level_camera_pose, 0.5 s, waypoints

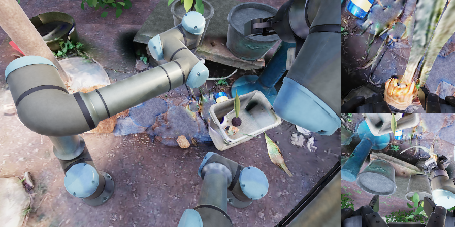R 237 303 405, 7 70 71, -99 13 -3, 73. L 61 703 641, -6 97 23, -71 12 -70, 52. Camera 986, 1 87 50, 100 -2 0
R559576351507570571401513497073 L515676410494597523429512430052

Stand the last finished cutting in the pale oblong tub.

L561661384524597498440514421012
